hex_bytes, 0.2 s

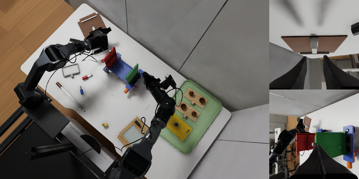R 51 940 279, -38 53 76, 46 82 -34, 0. L -234 1122 600, -31 72 62, -89 0 -45, 29. Camera 1191, 0 98 22, 100 0 0

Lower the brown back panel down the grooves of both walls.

800800800800800800FFF8087FB8507F87FF7FFB83
